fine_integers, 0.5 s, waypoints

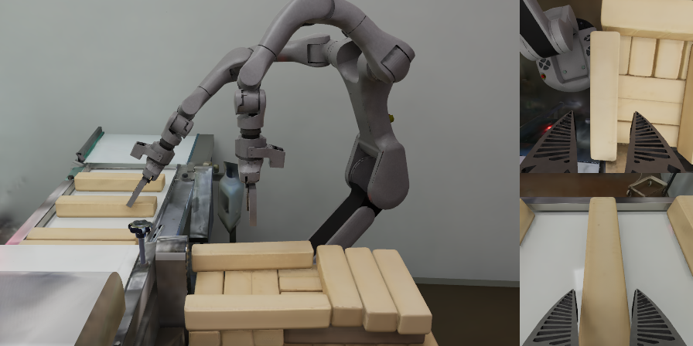R 731 -321 61, 51 -19 -84, -35 -94 0, 96. L 465 234 186, 0 0 -100, 26 97 0, 98. Camera 977 1682 876, -33 -88 -34, -94 35 0
73129,-32057,6061,28782,-5146,8497,9581,46533,23366,18627,4100,31125,-32,9752

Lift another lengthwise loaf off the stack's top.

71259,-31519,10995,28776,-5135,8511,9873,46557,23351,18635,4086,31126,-37,9866
